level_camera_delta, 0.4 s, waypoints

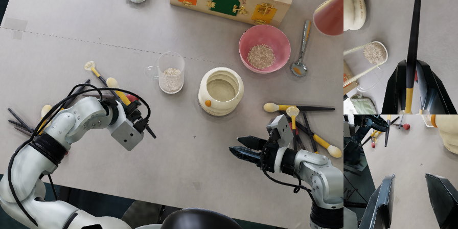R 148 790 136, -84 41 35, 54 63 56, 35. L -85 825 213, 46 87 19, -68 48 -56, 12. Camera 908, 0 97 25, 100 0 0

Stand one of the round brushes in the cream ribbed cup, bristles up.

R464464541465495508499 L580490412520544496488
